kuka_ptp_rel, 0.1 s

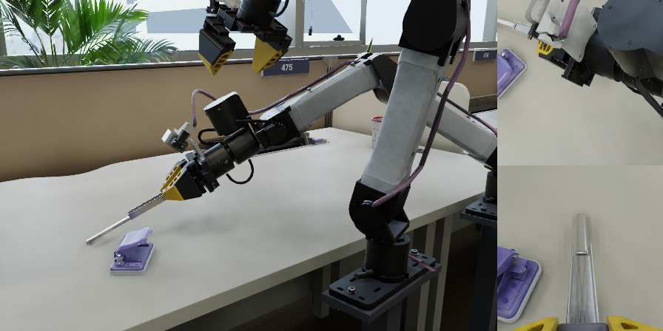R joints 52 149 120 1 -11 -5, 402 341 85, 37 80 -46, 90 -43 -1, 20. L joints 13 77 98 -82 5 12, 277 278 322, 49 2 -87, 0 -100 -2, 94. Camera -340 845 380, 69 -67 -27, -69 -72 0

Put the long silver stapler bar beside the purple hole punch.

R: PTP_REL {A1 0.00, A2 0.53, A3 -0.59, A4 1.63, A5 0.20, A6 0.33}
R: GRIP(12.8)
